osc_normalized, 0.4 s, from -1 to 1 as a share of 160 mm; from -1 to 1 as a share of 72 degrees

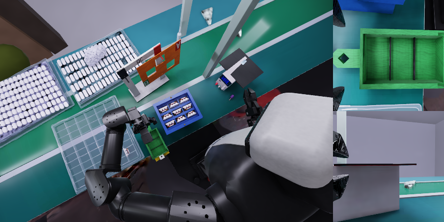R 196 -393 136, 91 -40 -3, -3 0 -100, 28. L 337 269 69, -19 1 -98, 8 100 -1, 92. Camera 227 192 927, 16 -10 -98, -53 -85 0

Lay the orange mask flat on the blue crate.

[0.000, 0.000, 0.000, 0.000, 0.000, 0.000, 0.40, 0.203, -0.056, 0.098, 0.036, -0.072, -0.026, -1.00]
